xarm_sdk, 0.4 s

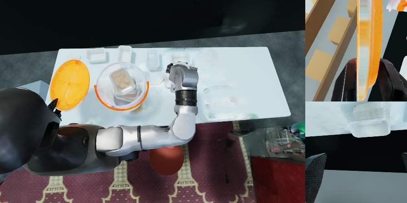R 271 -394 200, 53 -30 -80, 36 93 -11, 81. L 173 112 194, 73 -62 29, 5 -37 -93, 20. Camera -17 -239 764, 27 -2 -96, -9 -100 0
right.set_servo_cartesian([271.0, -393.6, 200.0, -172.1, 36.6, 163.4])
right.set_gripper_position(841)
left.set_servo_cartesian([172.5, 111.9, 194.4, -72.8, -14.0, -134.2])
left.set_gripper_position(207)

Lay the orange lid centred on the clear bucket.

right.set_servo_cartesian([271.0, -393.4, 199.7, -172.2, 36.6, 163.4])
right.set_gripper_position(850)
left.set_servo_cartesian([181.6, 97.6, 205.8, -72.0, -13.0, -139.4])
left.set_gripper_position(0)
